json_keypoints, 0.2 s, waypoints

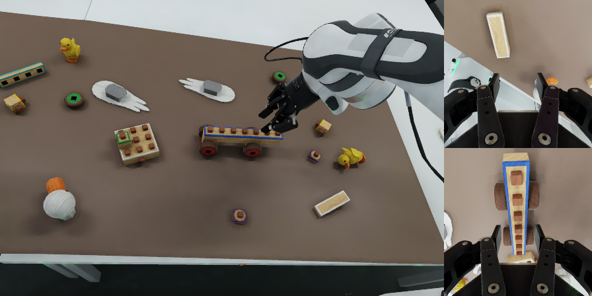R 468 -210 123, -4 43 -90, -100 -2 4, 47. L 310 472 156, -27 -35 -90, 77 -64 2, 54. Camera 8 11 714, 52 -15 -84, -2 -99 16
{"right": {"points": [472.6, -261.3, 231.5, 501.4, -209.1, 122.1, 434.2, -210.2, 124.5]}, "left": {"points": [342.5, 513.7, 263.8, 338.4, 448.2, 156.9, 281.8, 495.2, 155.6]}}

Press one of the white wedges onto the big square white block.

{"right": {"points": [472.8, -261.3, 231.4, 501.6, -209.0, 122.0, 434.4, -210.2, 124.5]}, "left": {"points": [327.1, 554.3, 213.1, 323.1, 484.7, 108.7, 263.5, 527.8, 108.2]}}
